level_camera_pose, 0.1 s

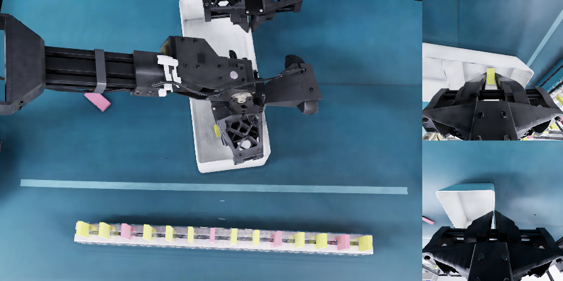R 60 732 412, 1 100 0, 99 -1 10, 2. L 30 769 241, -1 100 0, 27 0 -96, 18. Camera 798, -1 96 27, 100 1 0
R515683353501600500599499510002 L507692310499600500527500404018

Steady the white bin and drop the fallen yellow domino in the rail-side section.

R515684353502600500599498510000 L508692310500600500525500403000
